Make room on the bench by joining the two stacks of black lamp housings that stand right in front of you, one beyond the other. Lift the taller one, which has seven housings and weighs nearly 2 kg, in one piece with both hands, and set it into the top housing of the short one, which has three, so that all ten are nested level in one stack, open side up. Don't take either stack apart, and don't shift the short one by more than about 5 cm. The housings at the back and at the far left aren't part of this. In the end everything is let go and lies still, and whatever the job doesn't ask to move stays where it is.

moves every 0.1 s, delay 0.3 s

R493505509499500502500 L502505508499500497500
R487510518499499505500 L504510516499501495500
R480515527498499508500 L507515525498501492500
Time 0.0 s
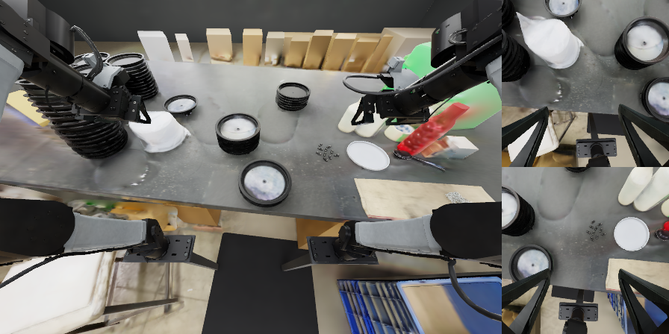C553 R584565341498588548600502501098 L413566342500588548600502497098

R476519530497499510500 L510517529498501489500
R472520530497499512500 L512518529498501488500
R470520530497499513500 L514517529499501487500
R469519530497499514500 L515517529499502486500
R468519529496498514500 L516517528498502485500
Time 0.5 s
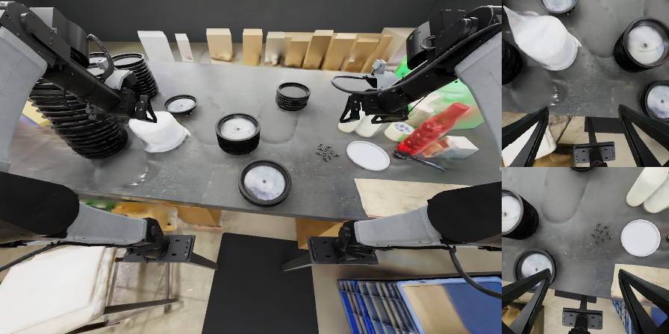C553 R579570349493588546600506502098 L414572350504589545600497496098

R468519529496498514500 L517517529498502485500
R467517530497498515500 L516515531499502484500
R467513531498498515500 L516511531500502485500
R466511531498498516500 L517509532500502484500
R466509532499498516500 L517506533501501484500
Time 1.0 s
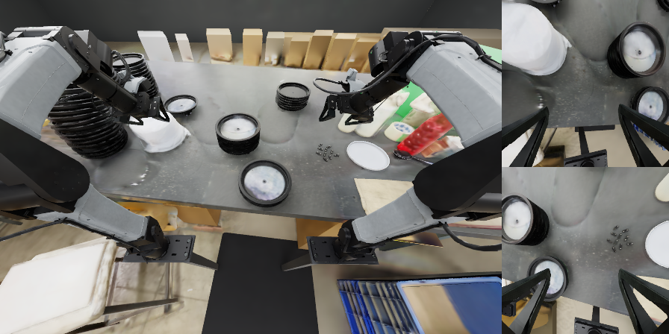C553 R569580362481589541598520503098 L417581361518590540598482496098

R466507532500498516500 L517505533502501484500
R465506532500497517500 L517506532501501483500
R464507532499497518500 L518506532501502482500
R464507531499497518500 L518506533501502482500
R463508530498496519500 L519506532501502481500
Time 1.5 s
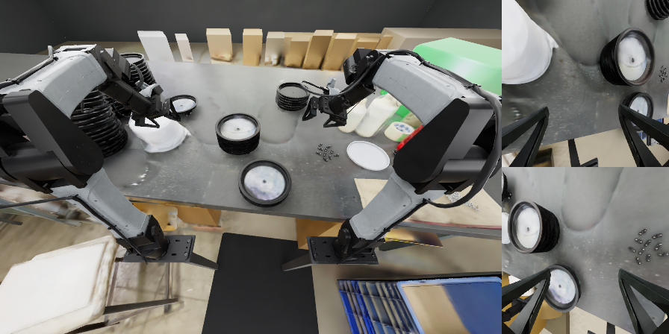C553 R559589374466587536594535503098 L421591372533588535594466496098

R462507529498496520500 L520507532501502480500
R463506528498496520500 L520506530500502480500
R462507527497496521500 L521506530500502479500
R461507527497496523500 L522506529500502477500
R465504521498496520500 L520503524500502480500
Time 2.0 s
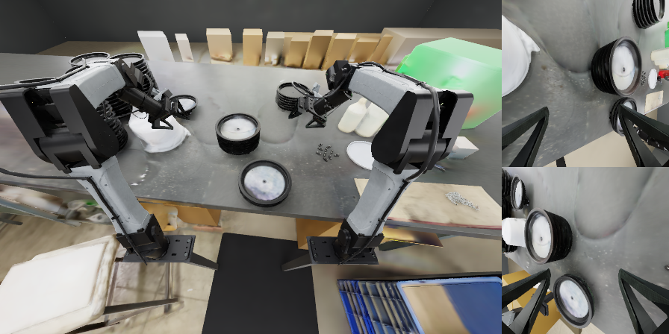C553 R548598386449581531585552503098 L427599383551581530585448497098

R464505518496495522500 L521503523499502478500
R462505519496495524500 L523504524499502475500
R461506519496494527500 L526506522498503472500
R462509513494494528500 L527507519497503472500
R471501506495495522500 L522499514499503478500
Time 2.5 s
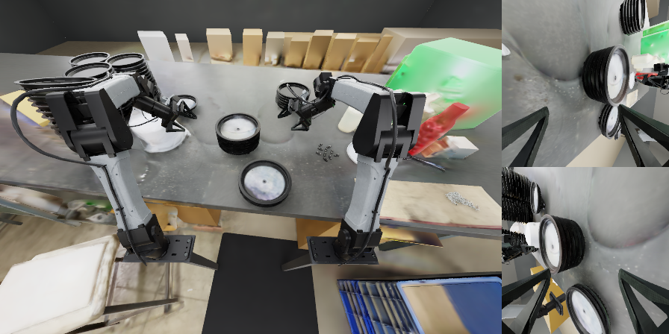C553 R537606396432569525572570502098 L432607392568569525571430499098

R474498500494494521500 L522494511500503478500
R475498499494494521500 L522492510501503478500
R477502498494494519500 L520494508500502480500
R479507494493495514500 L519497506500502485500
R481508491494496509500 L517496505502501490500
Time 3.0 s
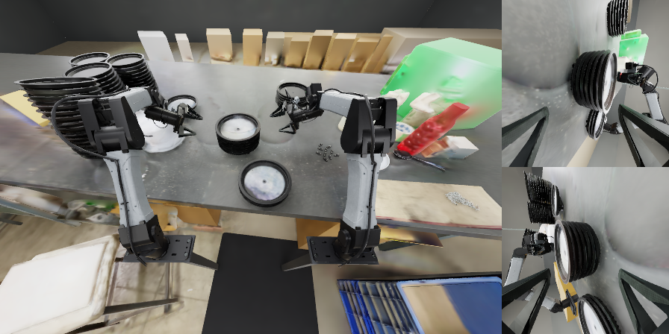C553 R528611402416550521552586501098 L439613396584551520551414504098

R483508492495497506500 L516497503502501493500
R485509493495497505500 L515500499499501494500
R487508494496497504500 L514497499499500494500
R487510494497497504500 L513496499500500495500
R487512494497497503500 L513494498499500495500
